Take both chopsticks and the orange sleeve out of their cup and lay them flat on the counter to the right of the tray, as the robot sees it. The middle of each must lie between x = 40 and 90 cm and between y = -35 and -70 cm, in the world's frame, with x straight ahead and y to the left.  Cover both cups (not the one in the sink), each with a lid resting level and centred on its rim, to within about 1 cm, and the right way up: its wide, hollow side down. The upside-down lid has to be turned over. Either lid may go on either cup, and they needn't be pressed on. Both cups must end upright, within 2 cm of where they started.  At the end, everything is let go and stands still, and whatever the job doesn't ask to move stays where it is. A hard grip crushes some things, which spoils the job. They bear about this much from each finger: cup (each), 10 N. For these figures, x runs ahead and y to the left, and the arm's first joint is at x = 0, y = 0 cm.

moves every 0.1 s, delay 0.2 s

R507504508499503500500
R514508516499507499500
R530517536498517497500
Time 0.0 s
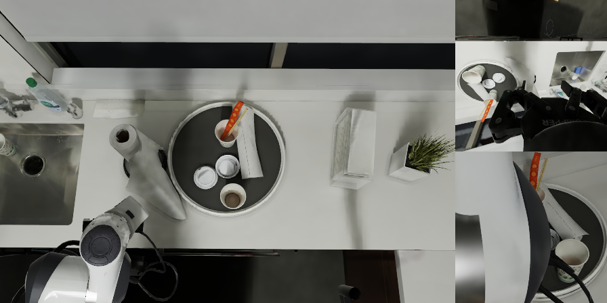C574 R422753275479595522402478499088e429695142

R544525552497527495500
R555531565497531493500
R559533573498532492500
R560533578500531491500
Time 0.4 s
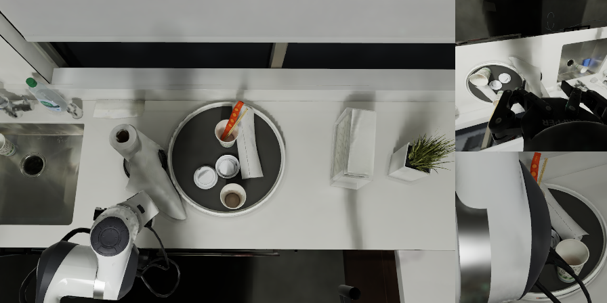C574 R432759285485596524404480519088e429693151

R560532579502529491500
R559530579505527489500
R559530579507525488500
R559529578509522487500
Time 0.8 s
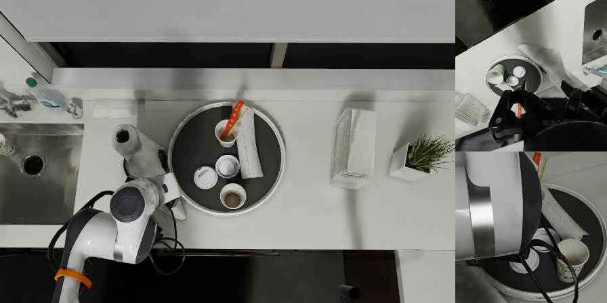C574 R449770306501596529412488546088e429691170

R559529578510520486500
R559530578512518485500
R559530579513516484500
R560531580515513482500
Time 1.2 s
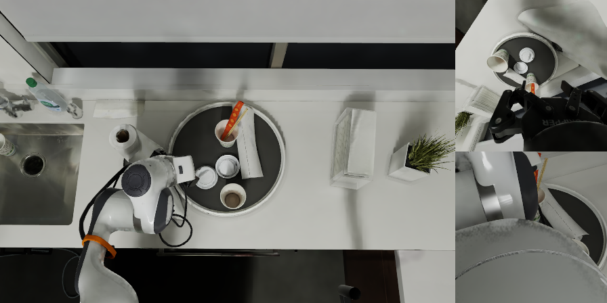C574 R466780326522591536422494563088e433694189

R561531581516512480500
R560530579518509479500
R556528578518507478500
R547524570517504480500
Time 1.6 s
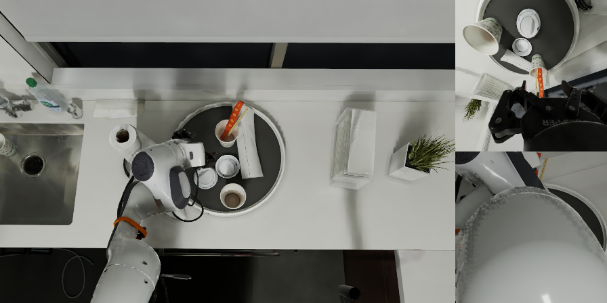C574 R484790346543578544430498571088e438702208

R540519563515503482500
R529511551511501487500
R522505541507500491500
R513498529505499495500
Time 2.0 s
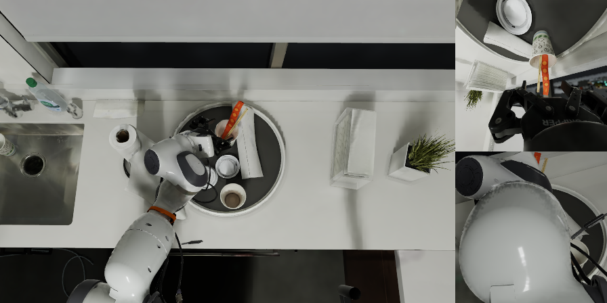C574 R496799361557563552433500574088e439713223

R509494520503499496500
R505492513503499497500
R504493509502500498500
R504494507
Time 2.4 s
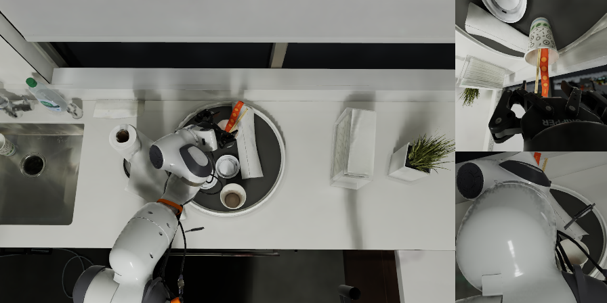C574 R499800366559561553433501574088e439719229

R504495506
R503497505
R502499503
R501500502
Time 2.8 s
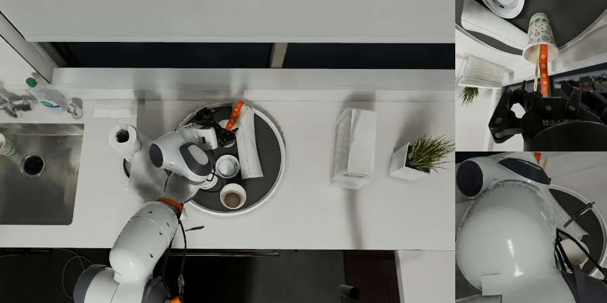C574 R499799367560559554433500574088e439719229

hold
hold
hold
hold
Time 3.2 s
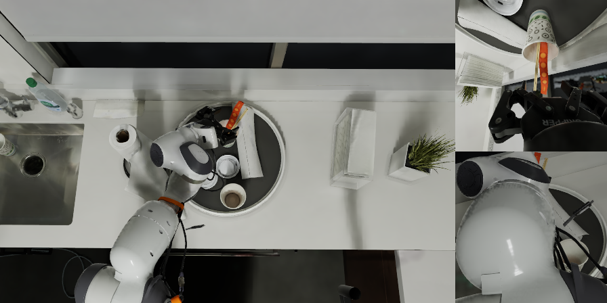C574 R500799368560559554433500574088e439720230

hold
R503503501
R506506504
R513513510
R519519516
R521521518
R521522519
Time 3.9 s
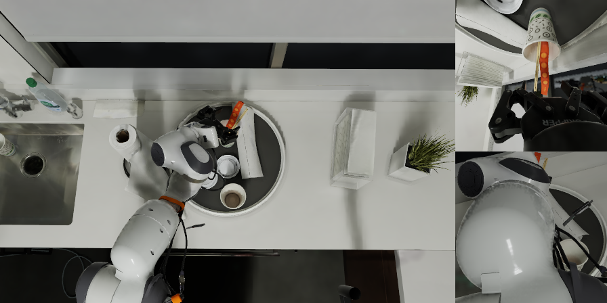C574 R502800369561558554433501574088e439722232

R516517517
R511512515
R506507511
R502503508
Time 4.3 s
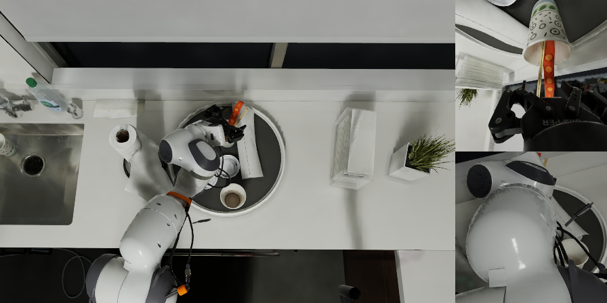C574 R507806373562558553434501575088e441728235

R501501506499498502460
R500501504499499502460
R500502503499499502460
R500503502499499502460
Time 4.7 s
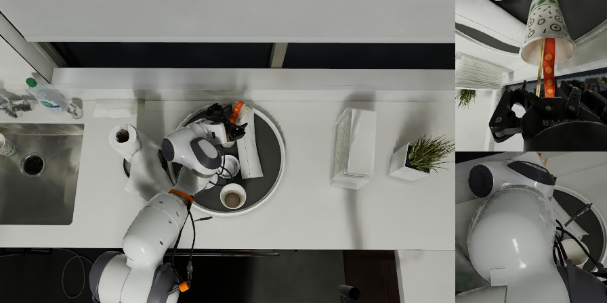C574 R508806374562557554434501575076e442730237

R501503501498498502460
R501502500499498501460
R501501500499499500460
R500500500500499500464
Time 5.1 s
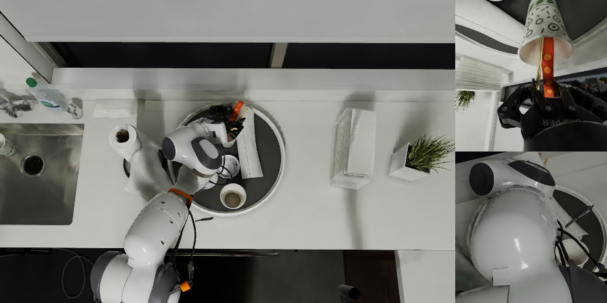C574 R508807375561559554434500575036e443730237

R498500501500500500474
R498500500500500500476
R499500500500500500476
R500500500500500500476
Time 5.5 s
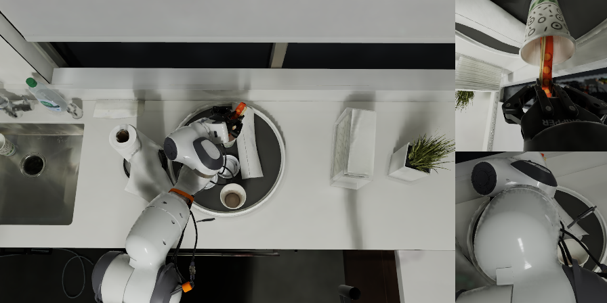C574 R508807375560559554433500574024e443730237

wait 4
R500492500
R500485500
R500464499
R500446498
R500430495
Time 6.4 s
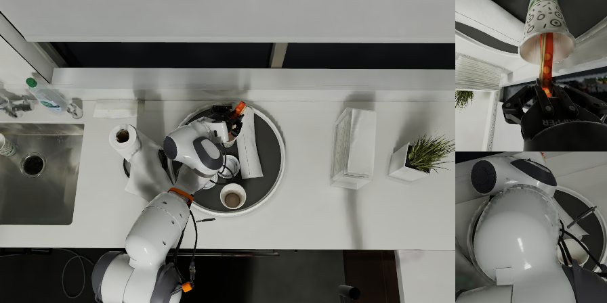C574 R508804376560559555433500574024e444729236

R501421492
R500431490
R499443489
R499468490497502500490
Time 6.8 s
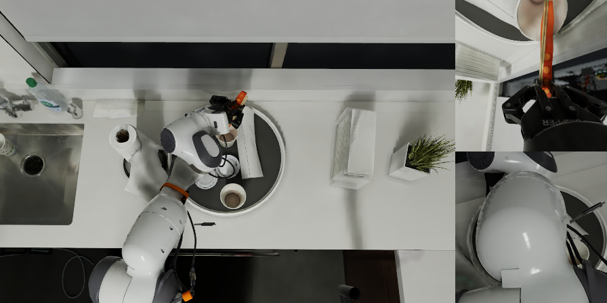C574 R508783378560557556432499573024e444724232

R499486491497502500490
R500498492497502500490
R500502493
R501501493
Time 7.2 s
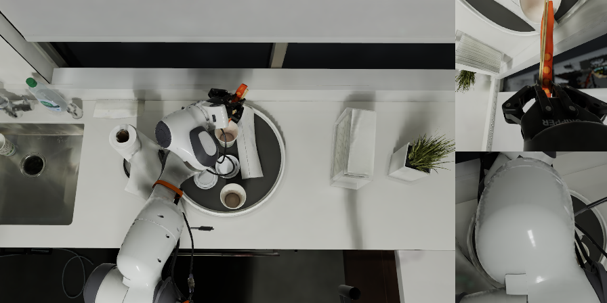C574 R508775377560558556432499574024e444721230

R501501493
R500500494
R500499495
R499498496
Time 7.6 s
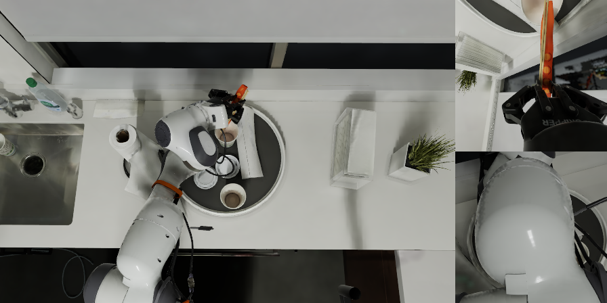C574 R508776376561558554433500574024e444721230

R499498497
R499498497
R499500497
R499501497
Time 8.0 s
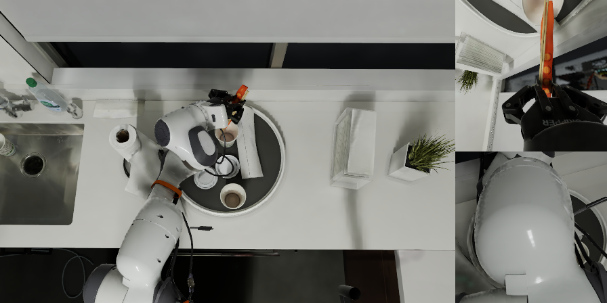C574 R508775376561558554434501575024e444720229

R499502498
hold
hold
hold
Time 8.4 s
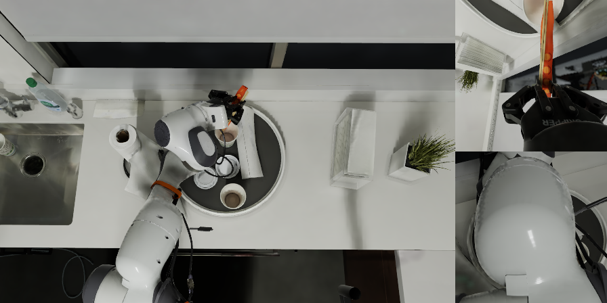C574 R508776375561559553434501575024e444720229

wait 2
R503500495497502504490
R506500489493504509490
R519506468486509518490
R530508451481513526490
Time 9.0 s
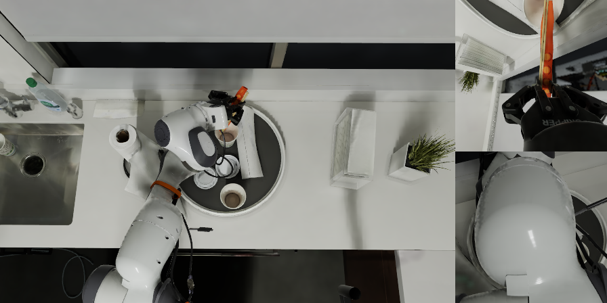C574 R508777373560562551435501576024e445719228

R540513439480514529490
R545516434481514530490
R547522434483513529490
R547527436485513529490
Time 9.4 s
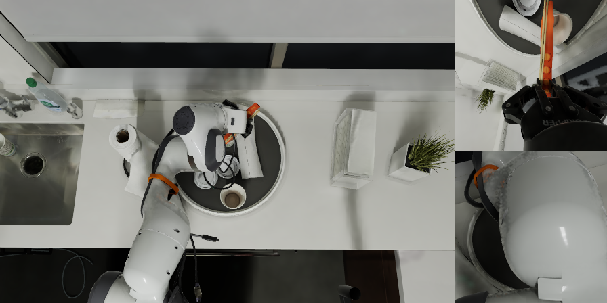C574 R517780355545585527447501585024e450717224

R547531439488512528490
R548534443490512526490
R549539446491511524490
R550542448493511523490
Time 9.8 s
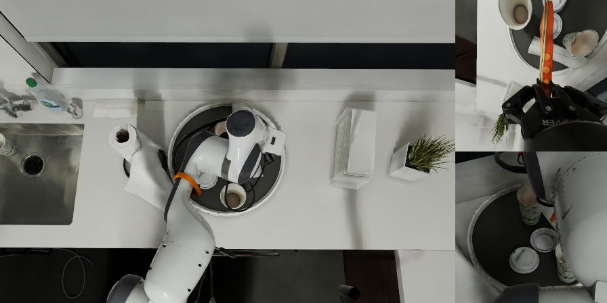C574 R530788331519598507458502591024e460719221

R551545450494510520490
R552547452496509517490
R552551454498506511490
R552554456500504506490
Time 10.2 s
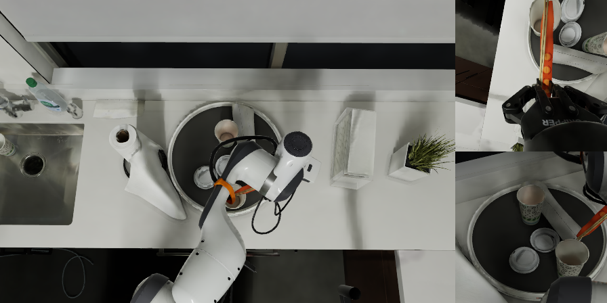C574 R544800311498600498466501594024e471724219

R550560460500502502490
R548566462
R544570471
R540573478
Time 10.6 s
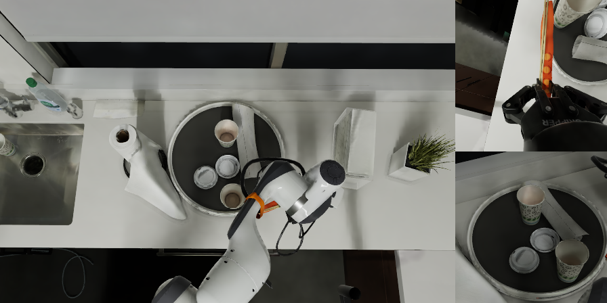C574 R558815296491600496468501595024e479730216

R533567490
R528561499501502498490
R522546505501502498490
R520533509501502497490
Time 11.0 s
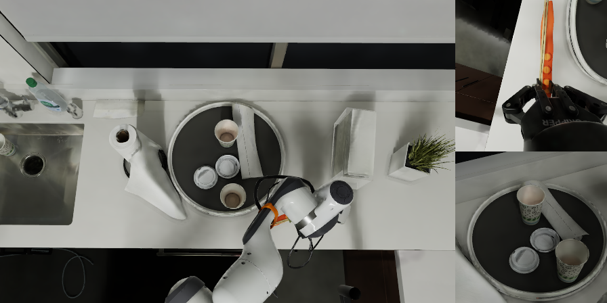C574 R565835289490599496468501595024e484737216

R519523509502502497490
R518518508502502497490
R516515507501502497490
R515514505501502497490
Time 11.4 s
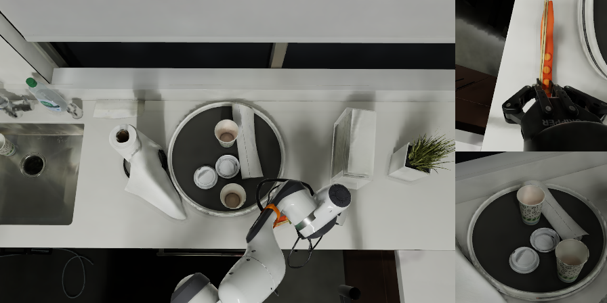C574 R566843290490599497468500595024e486742217

R515511505501502497534
R514509505501502497534
R514508504501502497534
R514507504500502497526
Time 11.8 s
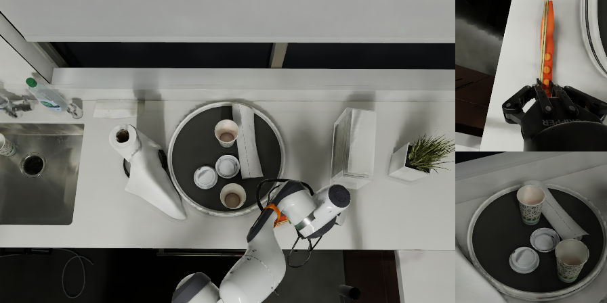C574 R567845291490599497468500595032e487743217

R514507504500502497516
R512507504500501498507
R509505504
R506502504
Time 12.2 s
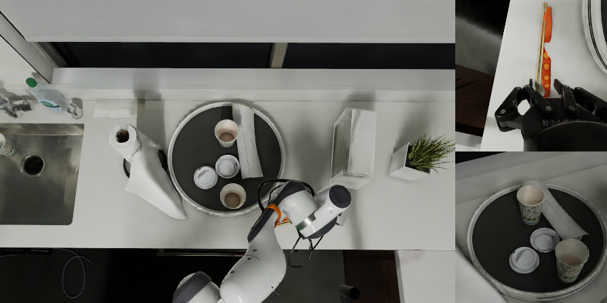C574 R569846291491600497469500595058e487745218

R503499503
R500497501
R499497499
R498498497
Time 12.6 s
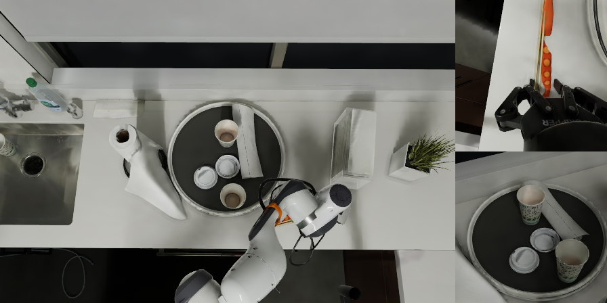C574 R571847292493600498469500595058e488748219

R497499496
R496491496
R496483497
R492463500
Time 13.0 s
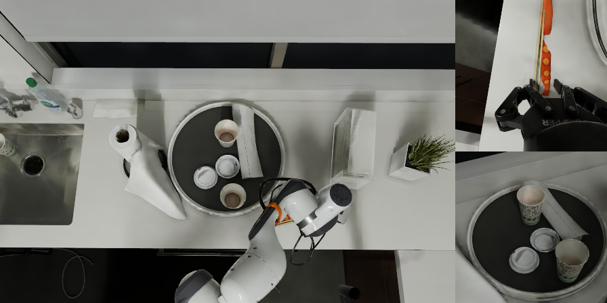C574 R571847292493600498469500595058e487747219

R487446501
R472429506
R458419510
R440423513499501499500
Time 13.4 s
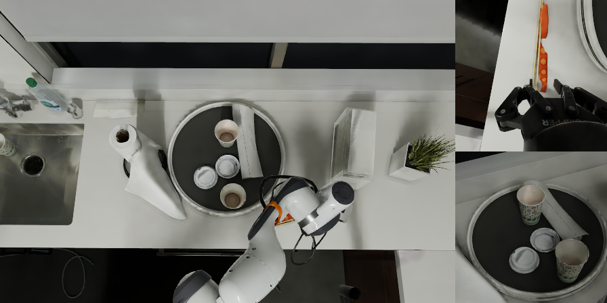C574 R570836294493600498468499595058e485742218

R427430514499500498500
R416444513499499496512
R410455511500498495512
R408467510501496492518
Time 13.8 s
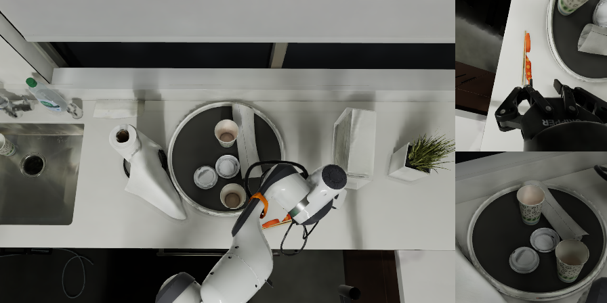C574 R554813303494600500466498594060e476728217

R407476509501495490509
R406486509501494489516
R406493510502494488509
R406502511503493487509
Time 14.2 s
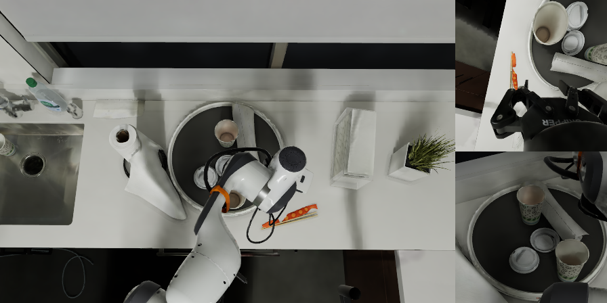C574 R528803313500600502461498592079e461714215

R407509512504492486500
R411522511505492486500
R414531511506492487500
R426545508506492488500
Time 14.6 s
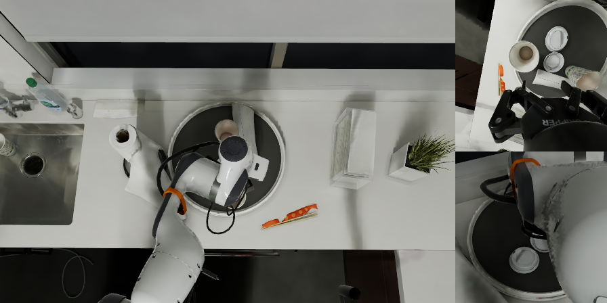C574 R501805322511599506454500589088e449707212

R437555506506492489500
R457556501505494491500
R472555499504496494500
R486544497503497496500
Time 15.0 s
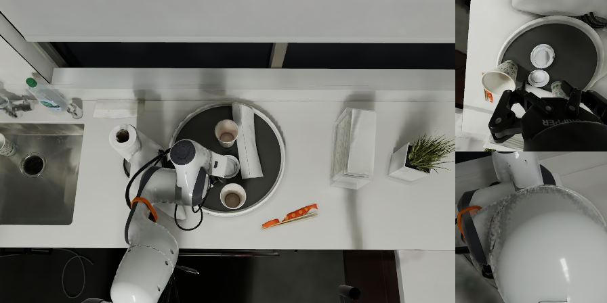C574 R480819327520597512448501585088e443706214

R494533497502498497500
R497518497502499498500
R496507498502499498500
R495501498502499498500
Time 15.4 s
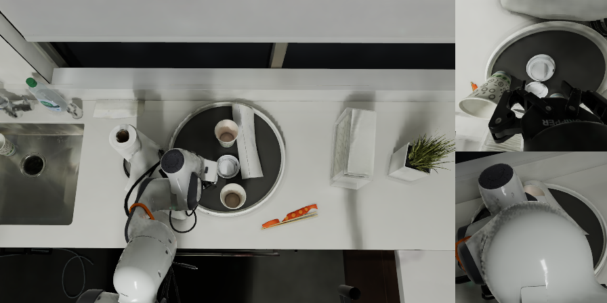C574 R478831326522597513447501585088e443709218

R494499498502499498500
R493499498502498498500
R494499497502498498500
R494500496
